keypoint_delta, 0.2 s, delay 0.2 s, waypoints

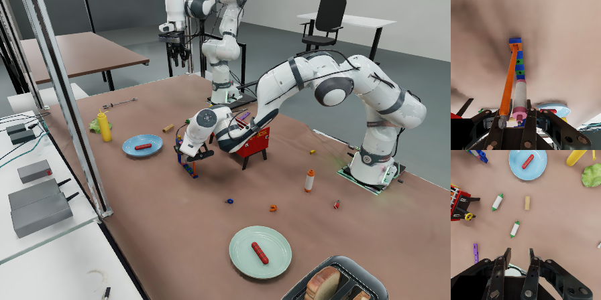R -248 464 1560, 0 100 0, -90 0 44, 36. L -183 712 1077, -34 76 55, -86 -1 -51, 28. Camera 806, 0 55 84, 100 0 0

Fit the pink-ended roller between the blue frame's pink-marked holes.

R500500501496500501504500497 L500505500522497515476497487
